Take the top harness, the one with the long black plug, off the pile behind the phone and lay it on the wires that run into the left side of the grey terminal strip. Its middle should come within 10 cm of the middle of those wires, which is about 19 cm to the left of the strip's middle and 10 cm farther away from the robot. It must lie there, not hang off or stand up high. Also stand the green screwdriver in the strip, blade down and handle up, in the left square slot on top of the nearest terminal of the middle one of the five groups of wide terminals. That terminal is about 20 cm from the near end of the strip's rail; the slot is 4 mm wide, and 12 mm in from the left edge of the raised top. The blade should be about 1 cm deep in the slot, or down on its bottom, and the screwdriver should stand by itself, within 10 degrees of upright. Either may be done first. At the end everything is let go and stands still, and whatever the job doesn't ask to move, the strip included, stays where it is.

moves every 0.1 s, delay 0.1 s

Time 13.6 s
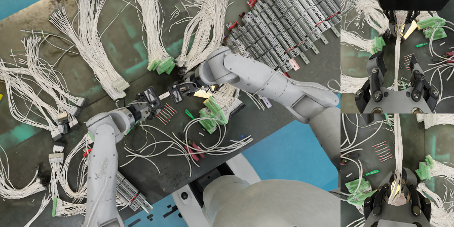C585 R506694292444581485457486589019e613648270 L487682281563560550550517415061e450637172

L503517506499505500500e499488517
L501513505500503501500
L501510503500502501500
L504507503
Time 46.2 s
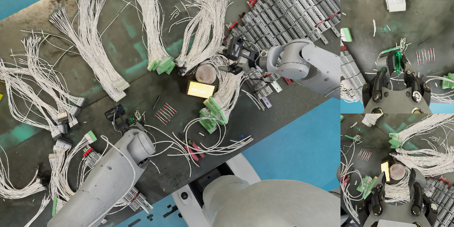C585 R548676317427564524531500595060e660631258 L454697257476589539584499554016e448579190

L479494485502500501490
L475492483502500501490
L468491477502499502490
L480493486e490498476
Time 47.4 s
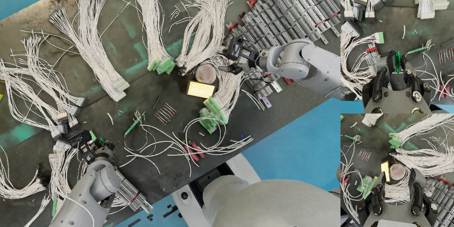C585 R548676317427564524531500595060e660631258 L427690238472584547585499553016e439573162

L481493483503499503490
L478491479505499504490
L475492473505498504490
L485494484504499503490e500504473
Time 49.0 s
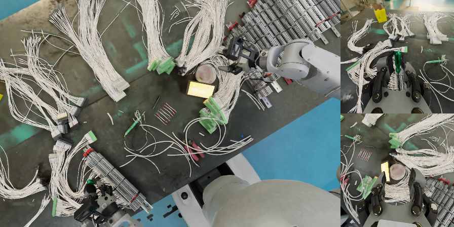C585 R548676317427564524531500595060e660631258 L422680200432524569571503570016e446600115

L502501491504498502490
L502499491505498503490
L503501490504498503490
L503500493503498503490e511512488
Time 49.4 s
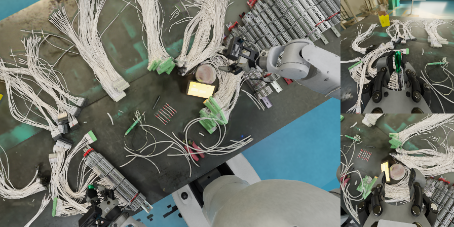C585 R548676317427564524531500595060e660631258 L422680197429518568570502572016e449605111

L502501493503498502490
L501500493503498502490
L501499494503499503490
L502500494503499502490
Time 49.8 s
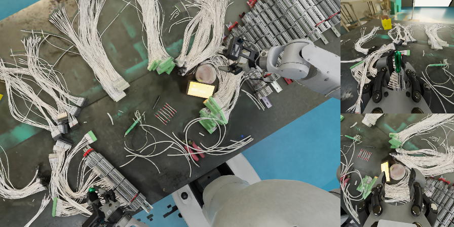C585 R548676317427564524531500595060e660631258 L423679194427512568568502573016e452608107

L501500496
hold
hold
hold
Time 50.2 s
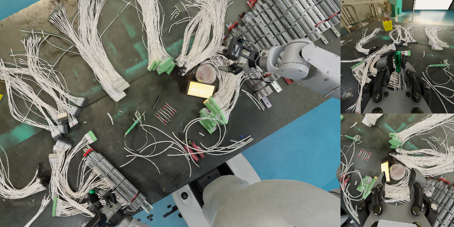C585 R548676317427564524531500595060e660631258 L423679193427510567568502574016e454611106

hold
L506505500
L510510500
L509512498499499498490
L507509499
L505505500
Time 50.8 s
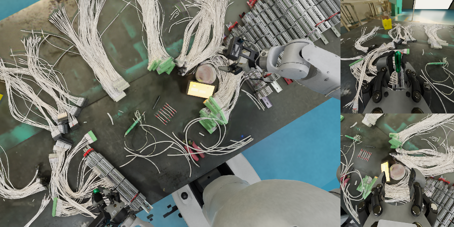C585 R548676317427564524531500595060e660631258 L427682193427511567567501574016e456614105

L502506500
L500506500
L500507499
L500505500e506506496
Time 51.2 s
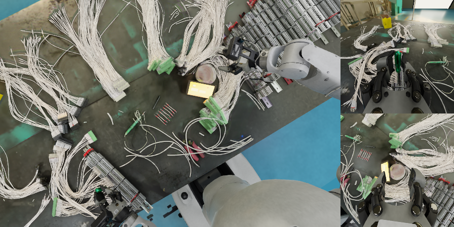C585 R548676317427564524531500595060e660631258 L427685193427511567567501574016e457616104

L500505500e507506496
L500505499
L500505499
L500503500
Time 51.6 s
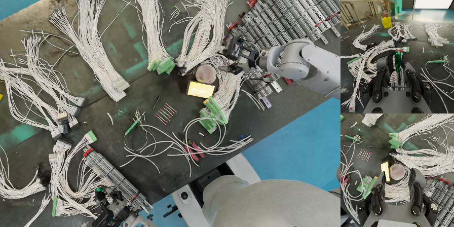C585 R548676317427564524531500595060e660631258 L427686193426511567567501574016e459618103

hold
hold
hold
L501502500
L501503500
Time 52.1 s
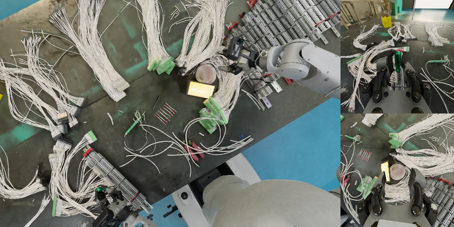C585 R548676317427564524531500595060e660631258 L427687193426511567567501574016e459619103

L501503500
L501502500
L500502500
L500502500
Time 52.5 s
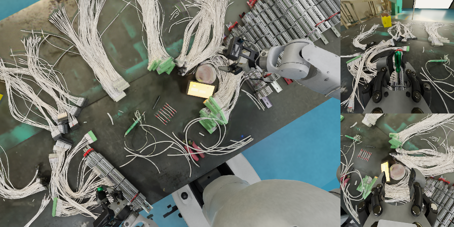C585 R548676317427564524531500595060e660631258 L428688193426512567567501574016e460620103

L500502500
L500503500
L500503500
L500503500
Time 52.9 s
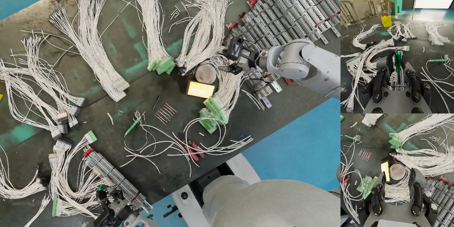C585 R548676317427564524531500595060e660631258 L428689193426512567567501574016e460620103

hold
hold
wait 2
L501500499501500501490
L502500498
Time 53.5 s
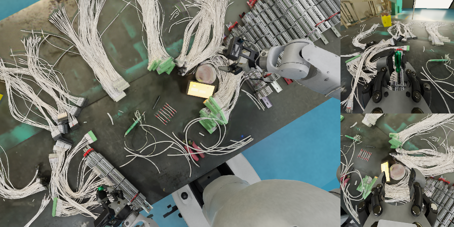C585 R548676317427564524531500595060e660631258 L428689193427511567567501574016e461621103

L503500497502500502490
L504500497503500503490
L504501496503500503490
L504501496503500504490
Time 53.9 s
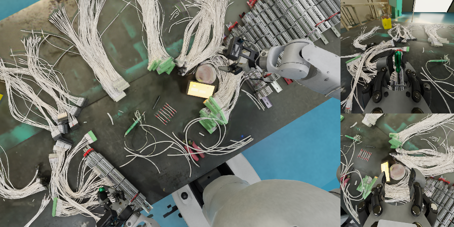C585 R548676317427564524531500595060e660631258 L429689192426506567567501574016e463624102

L504501496503500504490
L504500496503500504490
L504500496504500504490e515511495
L504500496504499504490e517512494
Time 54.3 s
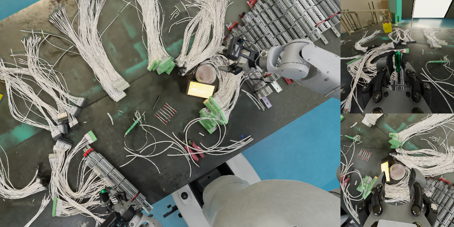C585 R548676317427564524531500595060e660631258 L431689191426499568568501574016e466627101

L504501495504499503490
L504500495504500504490
L504501496503500504490
L504501496503500504490e517511496
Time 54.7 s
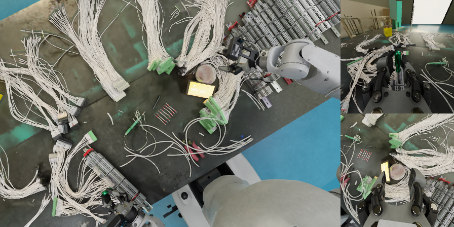C585 R548676317427564524531500595060e660631258 L432689189426492567567501574016e472631100

L504501496503500503490e519511496
L503502495503499503490
L502502497
L500502499
